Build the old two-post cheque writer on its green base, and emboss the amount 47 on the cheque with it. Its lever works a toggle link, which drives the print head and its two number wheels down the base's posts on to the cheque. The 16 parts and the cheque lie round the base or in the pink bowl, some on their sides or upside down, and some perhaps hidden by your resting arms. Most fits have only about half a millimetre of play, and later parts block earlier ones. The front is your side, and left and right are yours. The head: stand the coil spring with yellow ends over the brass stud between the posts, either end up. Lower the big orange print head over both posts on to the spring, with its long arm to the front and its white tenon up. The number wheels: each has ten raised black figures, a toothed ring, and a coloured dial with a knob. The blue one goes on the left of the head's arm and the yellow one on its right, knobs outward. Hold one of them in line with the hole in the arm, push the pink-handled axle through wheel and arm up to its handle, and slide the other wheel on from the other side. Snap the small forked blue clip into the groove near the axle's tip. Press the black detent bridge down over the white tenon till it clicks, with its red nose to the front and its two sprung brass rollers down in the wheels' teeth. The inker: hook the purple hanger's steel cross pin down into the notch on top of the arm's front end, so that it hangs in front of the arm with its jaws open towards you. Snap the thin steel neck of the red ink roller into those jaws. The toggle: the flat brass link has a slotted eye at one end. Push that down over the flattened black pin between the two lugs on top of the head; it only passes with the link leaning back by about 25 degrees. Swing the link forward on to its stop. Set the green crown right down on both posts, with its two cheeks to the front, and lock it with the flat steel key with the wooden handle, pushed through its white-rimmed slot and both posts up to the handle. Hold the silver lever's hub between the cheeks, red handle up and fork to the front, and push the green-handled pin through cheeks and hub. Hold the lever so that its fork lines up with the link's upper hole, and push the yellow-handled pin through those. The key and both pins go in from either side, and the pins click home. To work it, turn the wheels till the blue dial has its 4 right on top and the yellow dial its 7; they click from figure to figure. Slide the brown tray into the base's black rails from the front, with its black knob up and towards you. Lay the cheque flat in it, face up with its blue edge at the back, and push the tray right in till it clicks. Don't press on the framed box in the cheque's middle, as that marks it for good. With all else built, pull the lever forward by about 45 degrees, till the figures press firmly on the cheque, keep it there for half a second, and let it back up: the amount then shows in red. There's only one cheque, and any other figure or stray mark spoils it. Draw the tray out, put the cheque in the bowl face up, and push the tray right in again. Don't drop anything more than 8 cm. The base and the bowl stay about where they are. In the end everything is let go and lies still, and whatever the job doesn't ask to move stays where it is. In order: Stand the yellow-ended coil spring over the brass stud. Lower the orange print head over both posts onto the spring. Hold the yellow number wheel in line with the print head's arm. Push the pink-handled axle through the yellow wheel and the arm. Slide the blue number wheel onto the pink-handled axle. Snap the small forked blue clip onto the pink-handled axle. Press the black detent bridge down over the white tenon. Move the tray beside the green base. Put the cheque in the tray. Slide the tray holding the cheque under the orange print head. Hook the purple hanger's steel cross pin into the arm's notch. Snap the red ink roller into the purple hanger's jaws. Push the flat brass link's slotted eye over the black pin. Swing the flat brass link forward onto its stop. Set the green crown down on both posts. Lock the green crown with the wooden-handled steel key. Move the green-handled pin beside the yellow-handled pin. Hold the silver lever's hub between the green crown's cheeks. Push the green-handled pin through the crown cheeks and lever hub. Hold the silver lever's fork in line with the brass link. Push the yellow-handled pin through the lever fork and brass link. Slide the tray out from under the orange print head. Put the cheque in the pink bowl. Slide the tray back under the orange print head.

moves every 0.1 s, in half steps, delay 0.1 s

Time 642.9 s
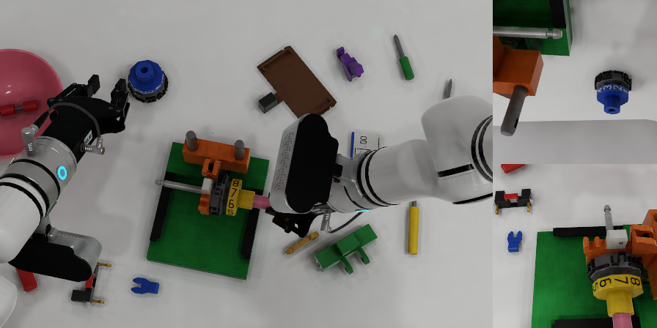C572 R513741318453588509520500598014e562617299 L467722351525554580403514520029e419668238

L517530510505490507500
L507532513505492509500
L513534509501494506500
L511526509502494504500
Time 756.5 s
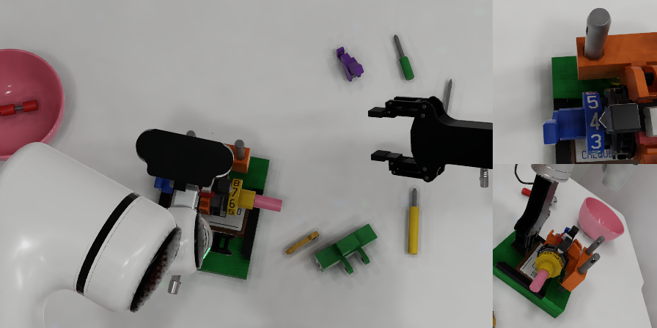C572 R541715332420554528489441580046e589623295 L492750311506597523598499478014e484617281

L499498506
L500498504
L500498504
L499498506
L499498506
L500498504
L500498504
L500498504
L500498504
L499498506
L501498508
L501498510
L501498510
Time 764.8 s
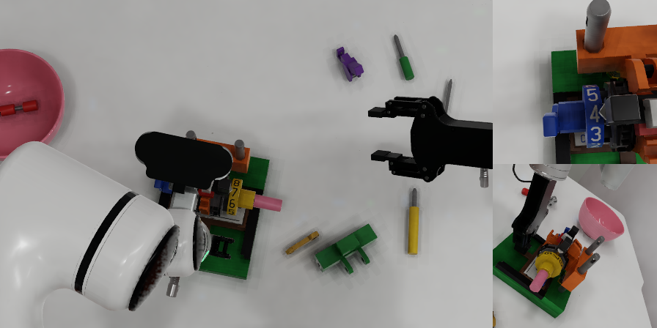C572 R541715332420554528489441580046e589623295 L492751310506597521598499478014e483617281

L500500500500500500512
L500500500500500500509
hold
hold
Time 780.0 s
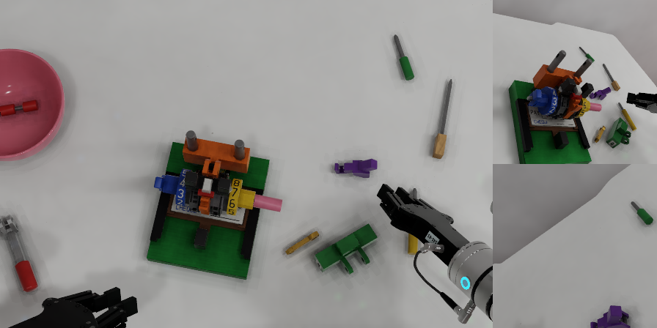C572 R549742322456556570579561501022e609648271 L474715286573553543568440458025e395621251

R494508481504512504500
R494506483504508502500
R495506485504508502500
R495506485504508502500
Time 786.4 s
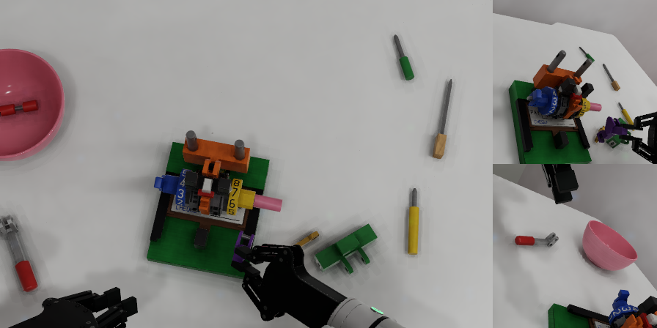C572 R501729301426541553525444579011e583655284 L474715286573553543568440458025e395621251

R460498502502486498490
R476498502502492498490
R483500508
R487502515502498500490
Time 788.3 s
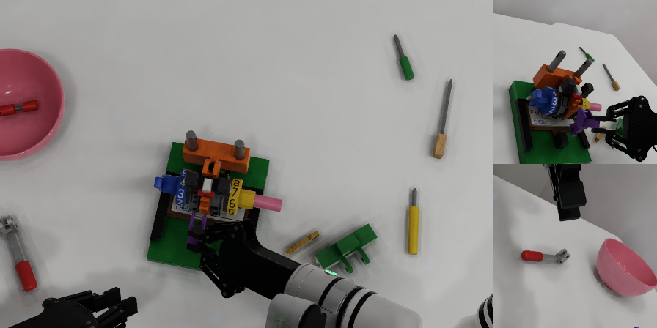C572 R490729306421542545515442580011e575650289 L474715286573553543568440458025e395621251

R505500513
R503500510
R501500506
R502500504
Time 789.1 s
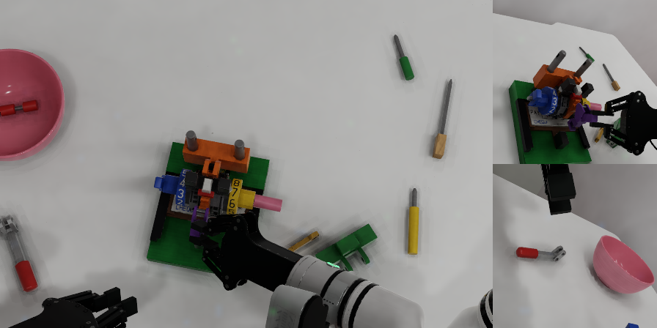C572 R490729308421542545515442580011e575650290 L474715286573553543568440458025e395621251

R506500505
R504500504
R500500504
R501502506
R503502508
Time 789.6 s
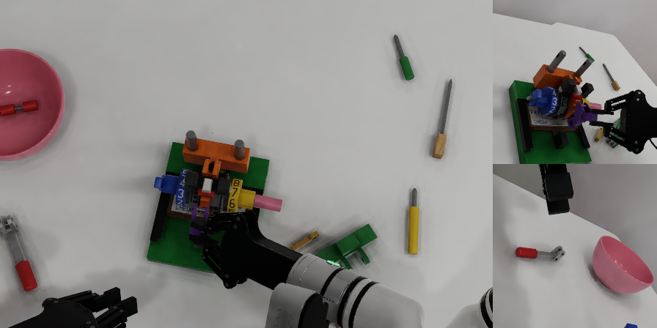C572 R490729308421542545515442580011e575649290 L474715286573553543568440458025e395621251

R503502508
R500500500
hold
hold
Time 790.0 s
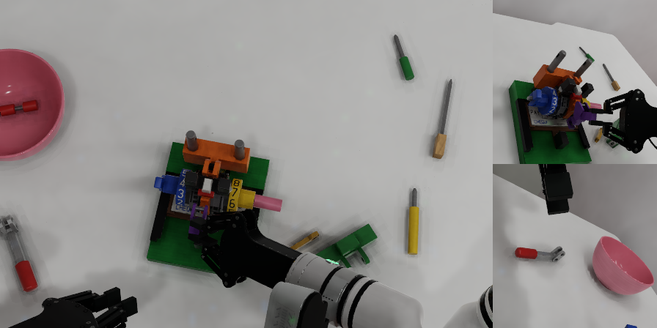C572 R490729308421542545515442580011e575649290 L474715286573553543568440458025e395621251

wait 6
R502500502
R502500502
R504500502
R504500502
R502500504
R500500504
R498500504
R495500506
R497502506
R500502504
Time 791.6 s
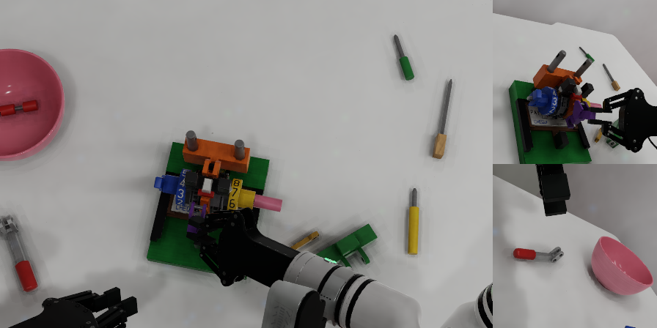C572 R489729309421542545515442580011e575649290 L474715286573553543568440458025e395621251

R504502502
R508502503
R506502503
R506502503
R506502503
R506502503
R506502503
R506502503
R504502502
R504502502
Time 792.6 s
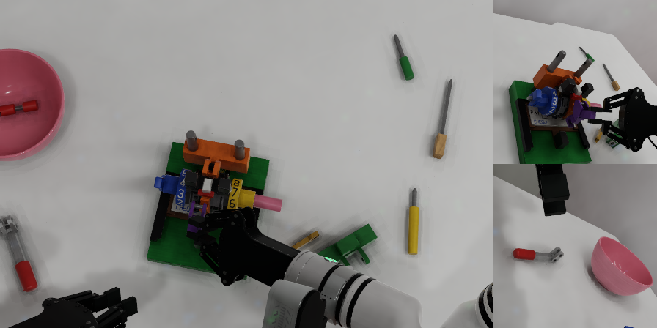C572 R489729309421542545515442580011e575649290 L474715286573553543568440458025e395621251

R502502502
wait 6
R504502504500498502490
R504502504
R500500500
hold
R500500500
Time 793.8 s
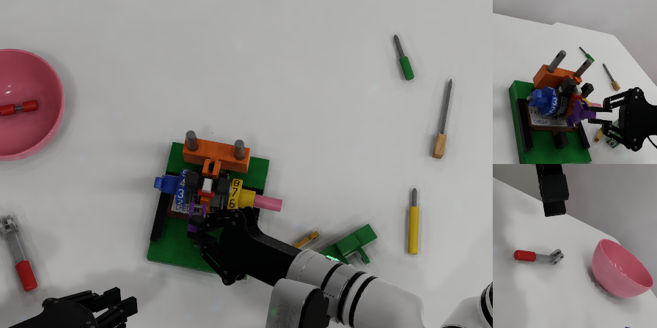C572 R489729309420541544515442580011e575649290 L474715286573553543568440458025e395621251

hold
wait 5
R499498492
R497498486
R494498479
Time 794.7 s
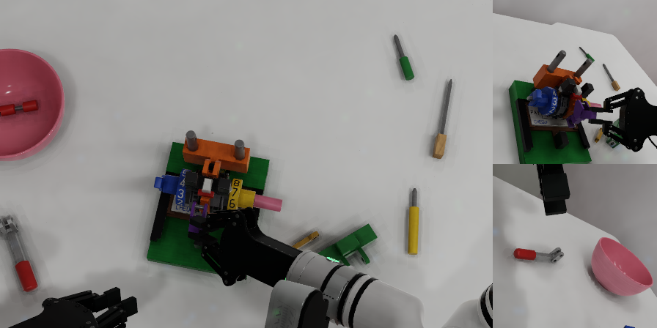C572 R490729309421541545515442580011e575649290 L474715286573553543568440458025e395621251

R492498475
R490498479
R492496483
R490496481
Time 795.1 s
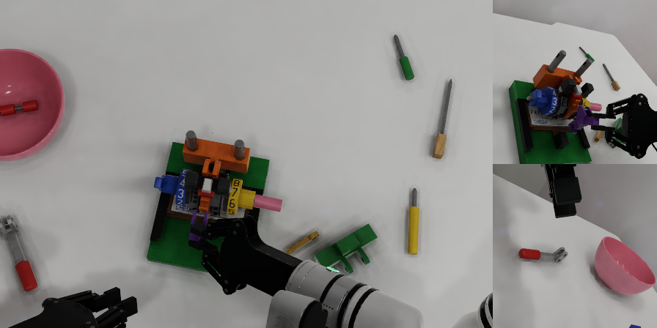C572 R490729306421542546515442580011e575650290 L474715286573553543568440458025e395621251

R490496481
R491496485
R493496489
R495496493
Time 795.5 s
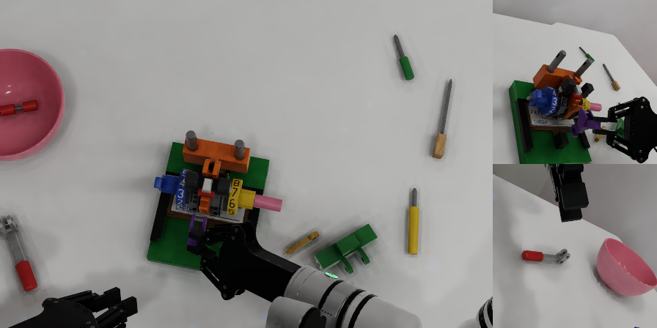C572 R490729305421542546515442580011e575651289 L474715286573553543568440458025e395621251

R494496497
R494494499
R494494501
R494494499
R492494495
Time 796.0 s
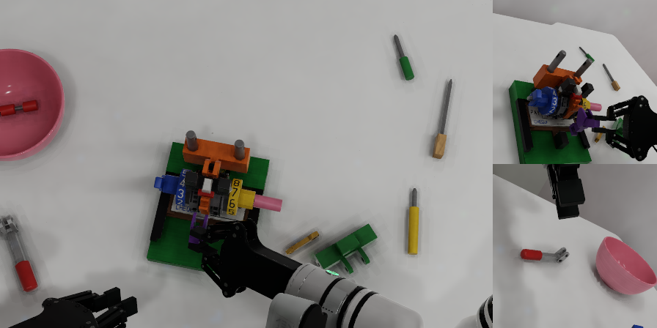C572 R490729306422542546516442580011e575650289 L474715286573553543568440458025e395621251

R493494493
R493494493
R493494493
R493494493
R493494493
R494496495
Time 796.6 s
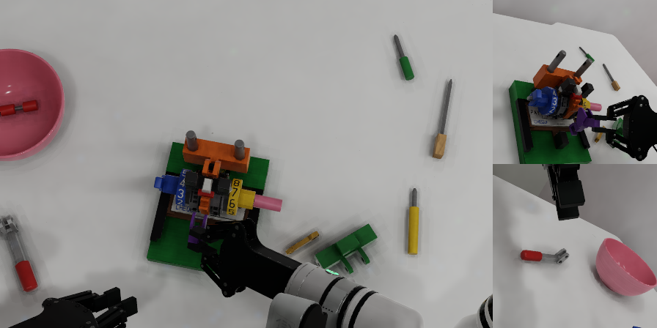C572 R490729306421542545515442580011e575650289 L474715286573553543568440458025e395621251

R496498498
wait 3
R502500502
R506502505500502500490
R506504505
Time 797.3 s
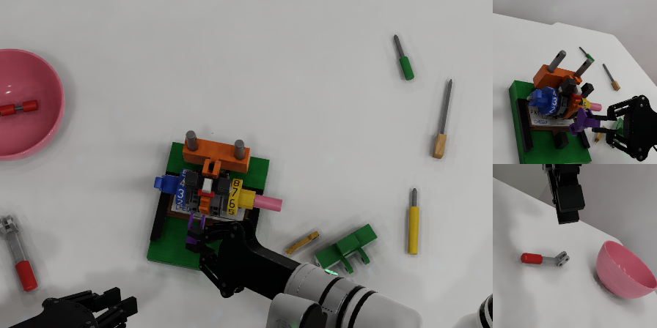C572 R489729306421541545515442580011e575650289 L474715286573553543568440458025e395621251

R504504502
R504502504
R503502506
R503502508
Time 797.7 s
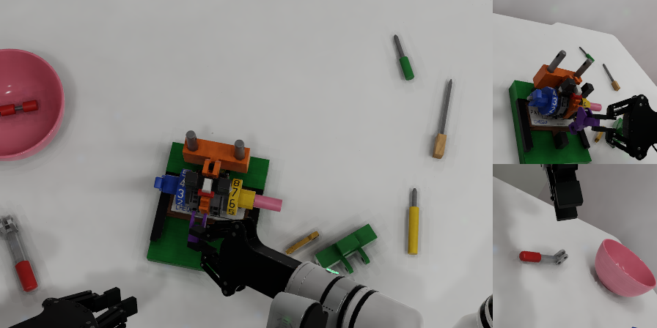C572 R490729306421541545516442580011e575650289 L474715286573553543568440458025e395621251

R503500510
R501498508
R501498506
R502500504
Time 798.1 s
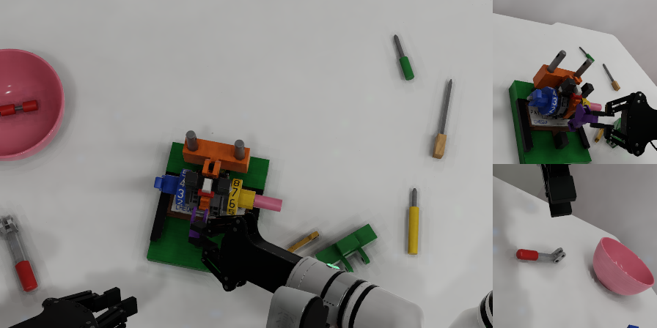C572 R490729307421541545516442580011e575650290 L474715286573553543568440458025e395621251

R504500502
R502500504
R500500504
R502500504
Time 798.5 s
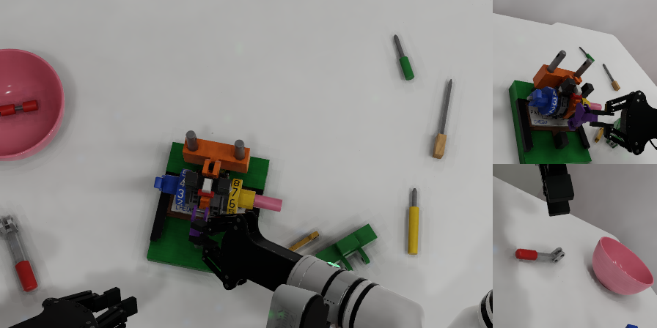C572 R490729308421541545516442580011e575650290 L474715286573553543568440458025e395621251

R506500503
R504500504
R500502504
R499502506
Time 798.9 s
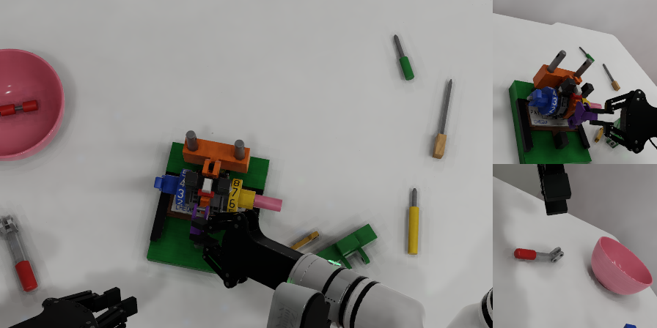C572 R490729308421541545516442580011e575650290 L474715286573553543568440458025e395621251

R501500506
R505502509
R505502511
R505502511
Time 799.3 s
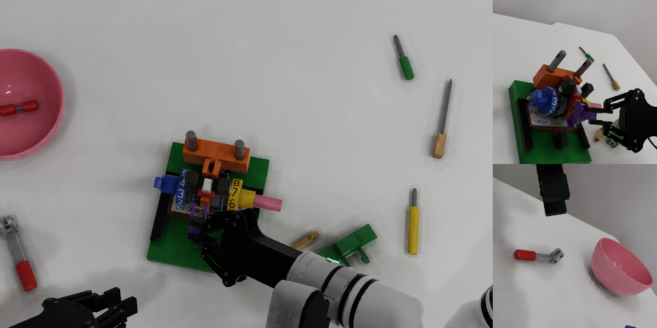C572 R490729309421541545516442580011e575649290 L474715286573553543568440458025e395621251

R500500500500500500490
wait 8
R500500496
R499502488
R500502484
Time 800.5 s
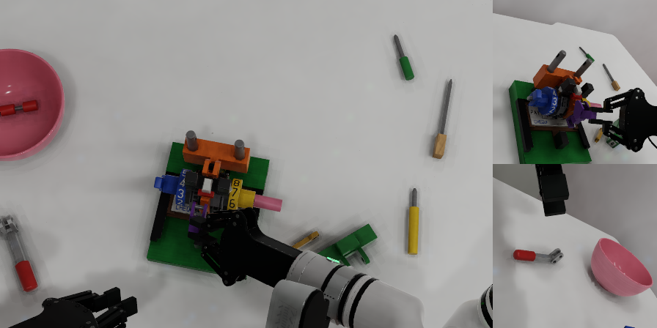C572 R490729309421541545516442580011e575649290 L474715286573553543568440458025e395621251

R498502480500500498490
R498502482
R496502482
R497500488
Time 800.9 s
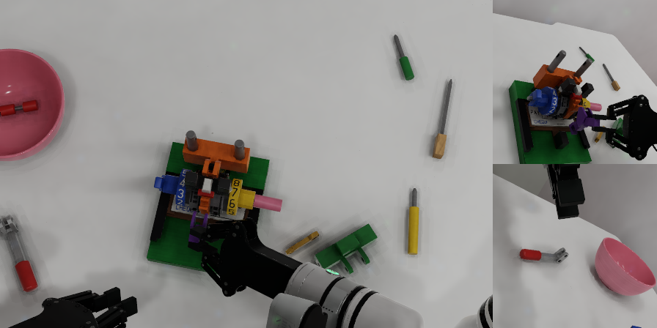C572 R490729306421542546515441580011e575651289 L474715286573553543568440458025e395621251

R497500492
R498500496
R498500500
R500500502
R499500506
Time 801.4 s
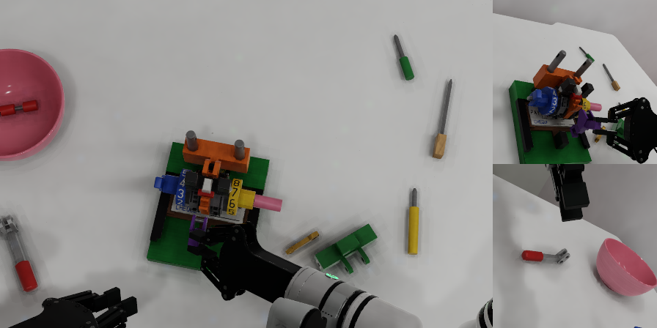C572 R490729305421542546516442580011e575651289 L474715286573553543568440458025e395621251

R499500506
R500498504
hold
hold
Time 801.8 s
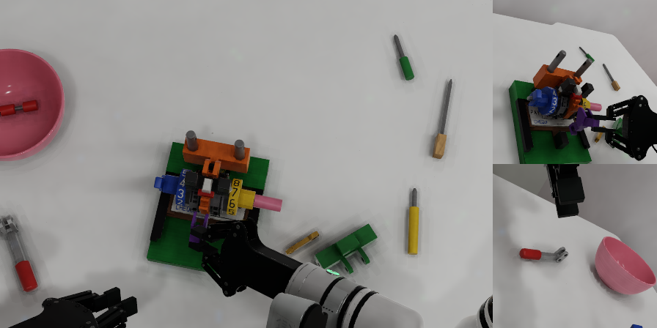C572 R490730306422542546516442580011e575651289 L474715286573553543568440458025e395621251

hold
hold
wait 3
R502500500
R502500504
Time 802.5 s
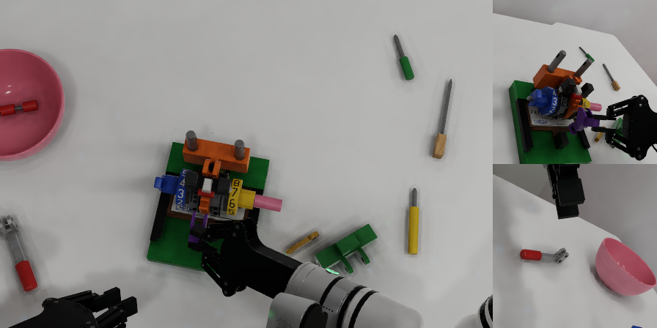C572 R490729306421541545515442580011e575651289 L474715286573553543568440458025e395621251

R503500506
R503500508
R501500510
R499500508
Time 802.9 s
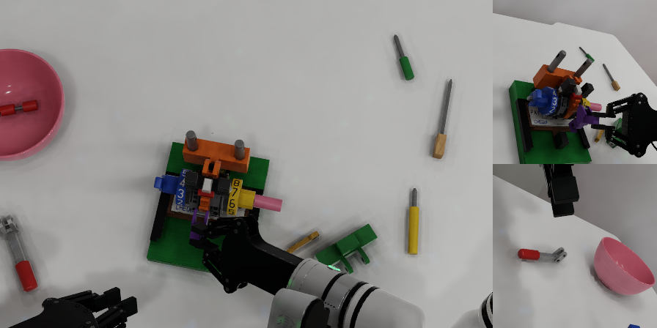C572 R490729307421542545515442580011e576650290 L474715286573553543568440458025e395621251

R500500504
R502500502
R504500502
R502502504
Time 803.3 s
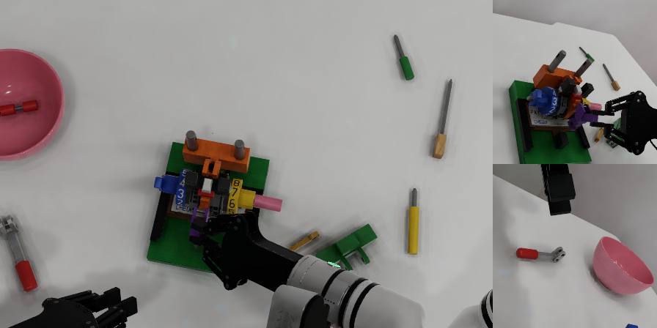C572 R490729308421541545515442580011e575650290 L474715286573553543568440458025e395621251

R500502504
R500500502
R502500500
R500500502
R498500502
R500500504
R501500506
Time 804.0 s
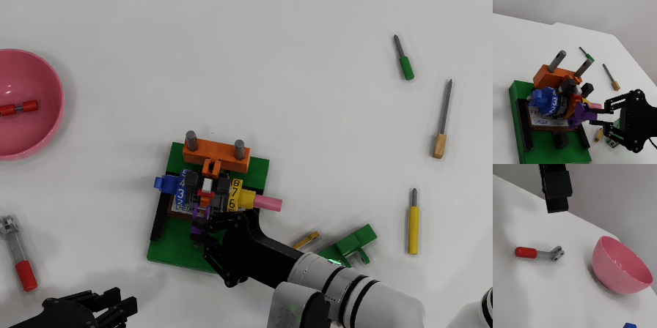C572 R490729309421542545515442580011e575649290 L474715286573553543568440458025e395621251

R501500508
R503500508
R501502506
R502504504
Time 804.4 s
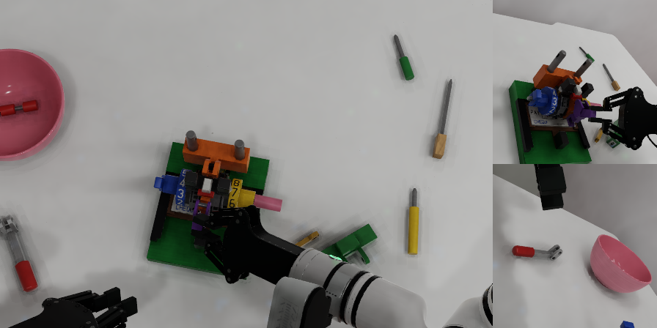C572 R491729310421542545515442580011e576649290 L474715286573553543568440458025e395621251

R500506502
R500510500
R500512498
R500512498
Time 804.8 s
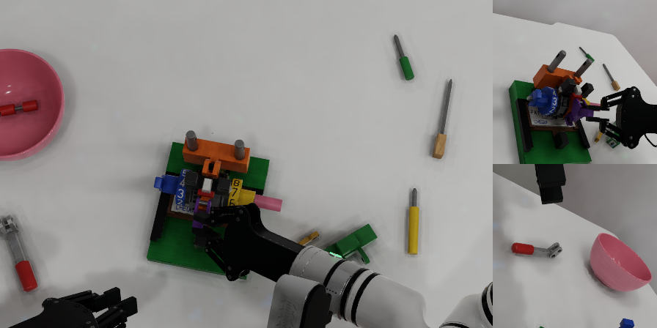C572 R491730310421541545515442580011e575650290 L474715286573553543568440458025e395621251

R500508498
R500506500
R500504500
hold
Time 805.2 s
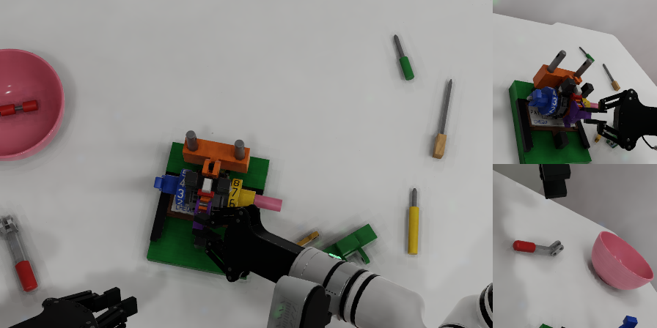C572 R491732310421541545515442580011e575651289 L474715286573553543568440458025e395621251

hold
hold
R500500500
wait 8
R500500500500500500514
R500500500500500500513
R500500500500500500510
hold
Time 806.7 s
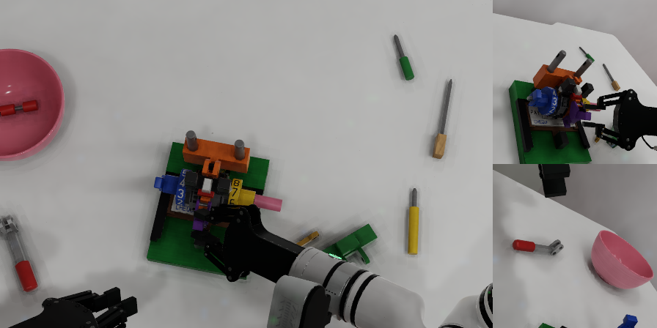C572 R491732311421542546515442580021e575651289 L474715286573553543568440458025e395620251

hold
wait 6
L484508525503502510500
L467514549508506521500
L462514565512506525500
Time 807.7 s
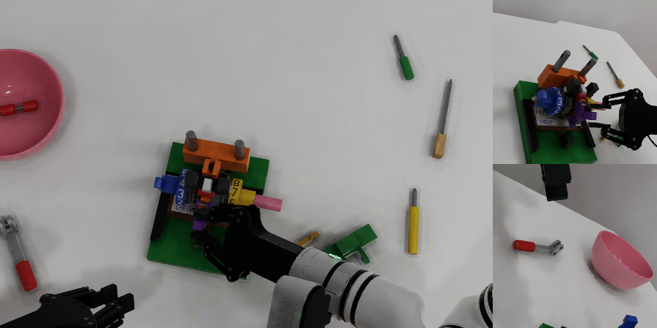C572 R491732311421542545515442580022e575651289 L472716289571556543570444457025e395619252

L462516563511506527500
L462516561511506529500
L469510547510506523500
L474508542508506525500
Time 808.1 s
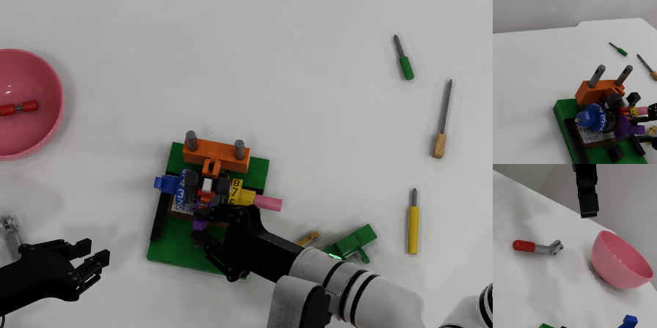C572 R491732311421542545515442580022e575651289 L465719301561565545577462449025e397615255

L472512544509510533500
L476508540509510535500
L479510532509510535500
L484508525505506531500
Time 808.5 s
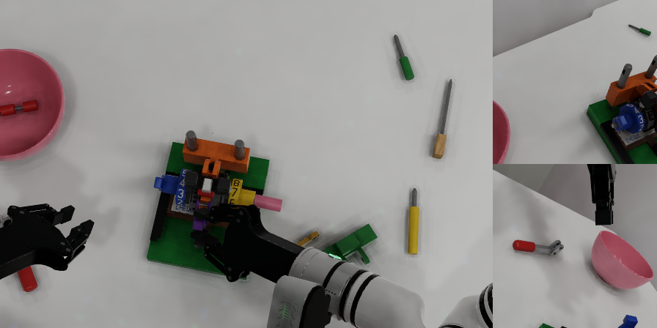C572 R491732311421542545515442580022e575651289 L459721310548575547579487440025e400611258

L486508525503506532500
L489502531505512535500
L491500531507514535500
L493502529505516535500
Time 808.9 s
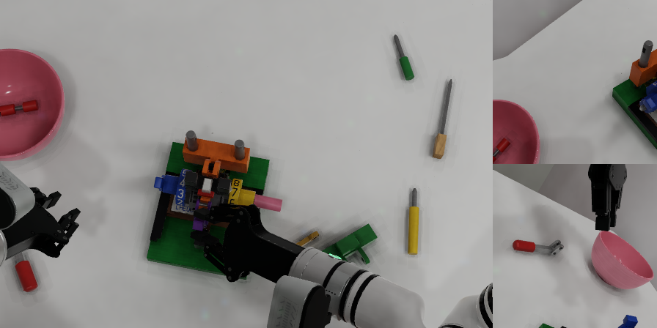C572 R491732311421542545515442580022e575651289 L454723314530583546575509435025e413603272

L493504527503516534500
L491504527501516534500
L489506527499518536500
L489506529499518536500
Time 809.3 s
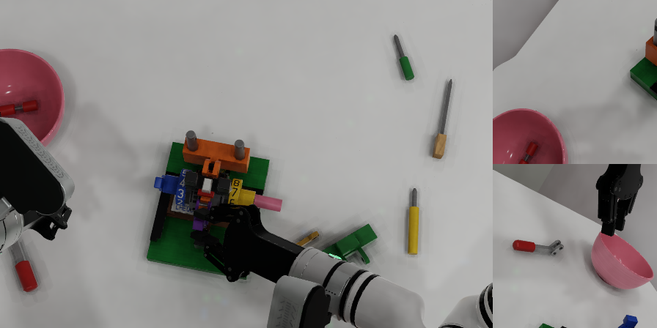C572 R491732310421542545515442580022e575651289 L451725320513588545563528427025e434598282

L487508529499518536500
L482510537497520536500
L478512542495520536500
L471512551495516534500
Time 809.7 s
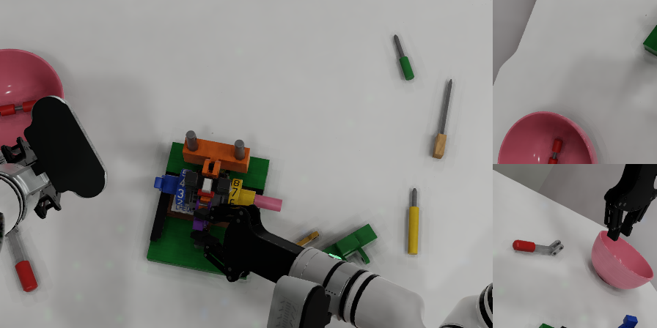C572 R491732310421542545515442580022e575651289 L446726327495590543544540420025e456598286

L471514551493514529500
L476514544494512522500
L479512534495508516500
L477512528497506514500
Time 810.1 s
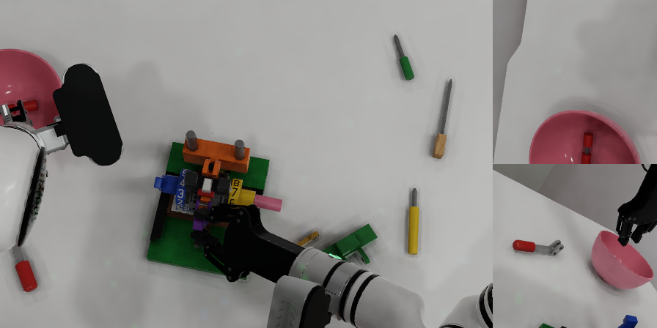C572 R491732310421542545515442580022e575651289 L441729337482590540529544415025e467604286

L482510522497506512500
L486510517495504510500
L489506515497504508500
L489506511497504506500
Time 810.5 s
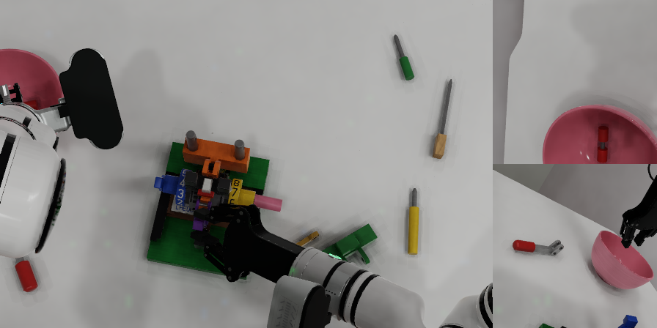C572 R491732310421542545515442580022e575651289 L437730342477589539522544413025e468609286

L489506507497502506500
L491506509497502506500
L493506509
L491504507498502504500
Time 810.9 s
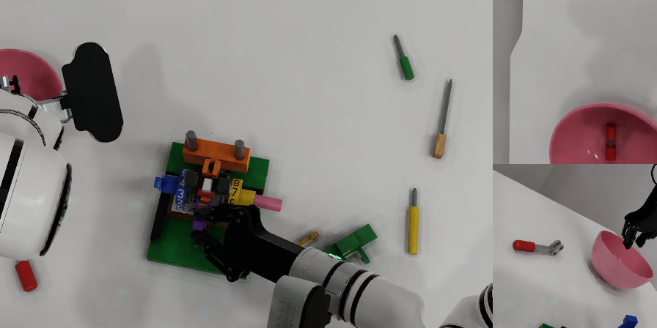C572 R491732310421542545515442580022e575651289 L436731345474588539519544412025e468611286

L494504503
hold
L498502498
hold
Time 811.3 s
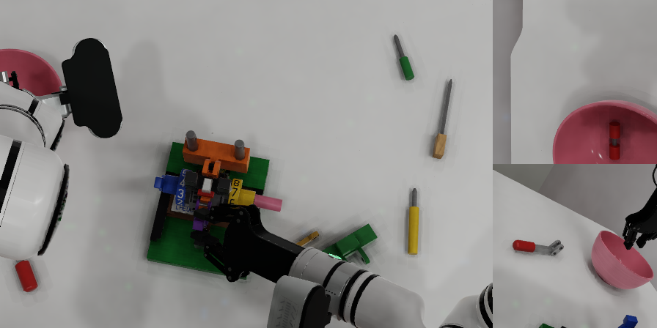C572 R491732310421542545515442580022e575651289 L435731346473588538518544412025e467611287

hold
L497478492501492490533
L495456485502484480533
L494462499515444467521
L499482508524410460505
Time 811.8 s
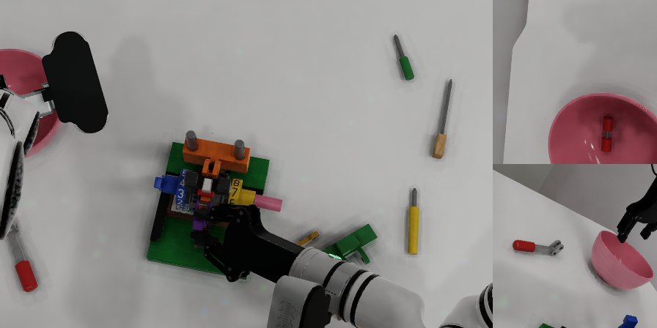C572 R491732310421542545515442580022e575651289 L434727343478590537534542416055e463606287

L504498502524404460500
L502500500524406462500
L502500500524406460500
L502498502524404460500
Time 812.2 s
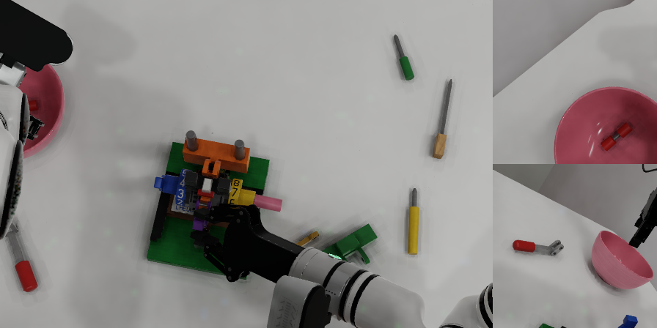C572 R491732310421542545515442580022e575651289 L434726344478590537589534470057e462605287

L500500496511436467500
L501502490503470472500
L493510491502482480500
L491516493501488488500
